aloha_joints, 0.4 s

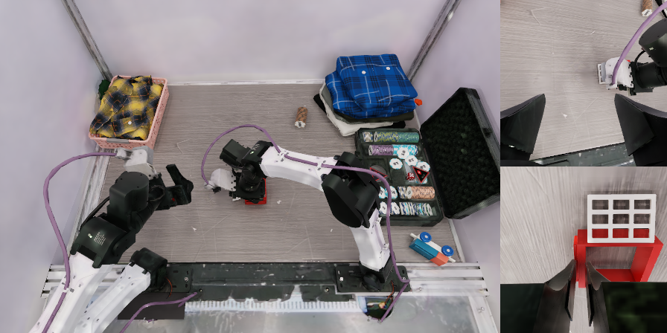R joints 54 119 91 -52 -8 -35, 237 26 38, -1 22 -97, 100 0 -1, 9. L joints -28 29 46 -46 -13 -28, 190 231 226, 86 -19 -48, -4 -95 31, 89. Camera -179 21 955, 50 2 -87, 0 -100 -2
[-0.482, 0.499, 0.796, -0.803, -0.227, -0.489, 1.00, 0.939, 2.083, 1.589, -0.904, -0.136, -0.619, 0.10]

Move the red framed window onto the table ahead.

[-0.482, 0.499, 0.796, -0.803, -0.227, -0.489, 1.00, 0.938, 2.091, 1.595, -0.897, -0.145, -0.623, 0.02]
